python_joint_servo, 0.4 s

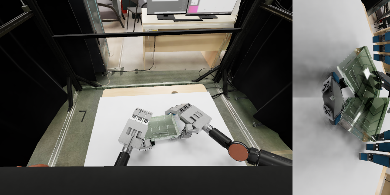R joints 116 -68 21 77 -93 -21 -49, 459 -185 25, -4 5 -100, -100 -6 4, 100, tips -99 -40 148, -153 -186 136, -110 -184 140, -63 -170 138. L joints -92 -102 -23 59 -67 53 -111, 414 14 34, 18 3 -98, 97 18 18, 139, tips -104 36 147, -154 200 130, -123 215 130, -92 230 129. Torso joints 453. Base. Head 0 50. Camera 129 -1 701, 64 1 -77, 0 -100 -1
right.servo_j([2.028, -1.183, 0.369, 1.348, -1.630, -0.372, -0.847])
right.gripper.move(0.100)
right.move_thumb(-0.099, -0.040, 0.148)
right.move_index(-0.153, -0.186, 0.136)
right.move_middle(-0.110, -0.184, 0.140)
right.move_ring(-0.063, -0.170, 0.138)
left.servo_j([-1.611, -1.772, -0.402, 1.031, -1.174, 0.917, -1.929])
left.gripper.move(0.139)
left.move_thumb(-0.104, 0.036, 0.147)
left.move_index(-0.154, 0.200, 0.130)
left.move_middle(-0.123, 0.215, 0.130)
left.move_ring(-0.092, 0.230, 0.129)
torso.move(0.453)
base.move(0.000, 0.000, 0.000)
head.move(0.001, 0.874)

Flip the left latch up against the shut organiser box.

right.gripper.move(0.095)
right.move_thumb(-0.099, -0.041, 0.148)
right.move_ring(-0.062, -0.170, 0.138)
left.servo_j([-1.608, -1.786, -0.406, 1.021, -1.171, 0.921, -1.918])
left.move_ring(-0.092, 0.229, 0.129)
